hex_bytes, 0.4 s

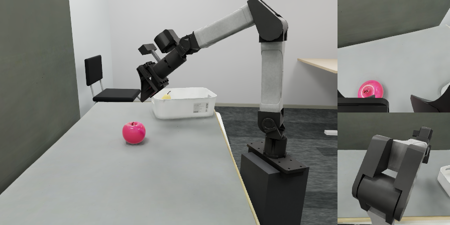R -75 247 1002, -74 63 23, 31 2 95, 74. Camera 393, 0 29 96, 100 0 0

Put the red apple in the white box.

7594B084B8077727D5001
